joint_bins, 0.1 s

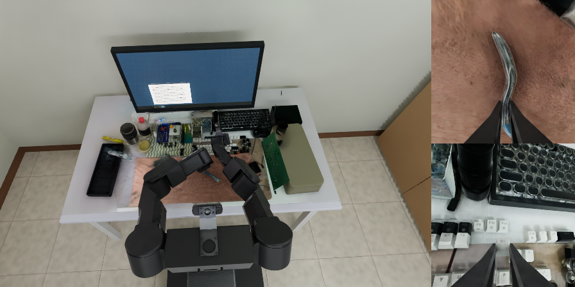R joints -56 -5 50 -26 -28 -28 40, 697 -90 36, 67 -19 -72, 0 -97 26, 16. L joints 60 -5 -75 63 110 82 -37, 499 28 21, 4 -4 -100, 50 -86 6, 10. Camera -165 -21 1294, 55 -2 -84, -5 -100 -1

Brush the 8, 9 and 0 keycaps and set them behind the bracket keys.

128 128 128 128 128 128 128 28 128 128 128 127 128 129 128 0
